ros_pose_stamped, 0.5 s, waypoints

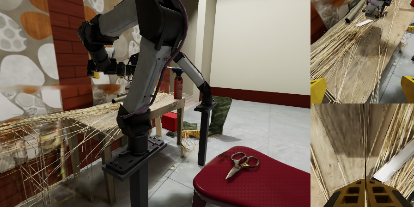R 405 -136 55, 0 0 -100, 98 18 0, 1. L 275 191 222, 45 -66 -60, -82 -57 1, 94. Camera -296 668 288, 55 -80 -25, -82 -57 0
right_pose: {position: {x: 0.4052, y: -0.1362, z: 0.0554}, orientation: {x: 0.641, y: 0.767, z: -0.003, w: 0.000}}
right_gripper: {position: 0.0009}
left_pose: {position: {x: 0.2750, y: 0.1911, z: 0.2219}, orientation: {x: 0.794, y: -0.414, z: 0.393, w: 0.210}}
left_gripper: {position: 0.0937}

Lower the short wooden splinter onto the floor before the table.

right_pose: {position: {x: 0.4024, y: -0.1364, z: 0.0685}, orientation: {x: 0.642, y: 0.767, z: 0.004, w: 0.003}}
right_gripper: {position: 0.0000}
left_pose: {position: {x: 0.2750, y: 0.1910, z: 0.2220}, orientation: {x: 0.794, y: -0.414, z: 0.392, w: 0.211}}
left_gripper: {position: 0.0944}
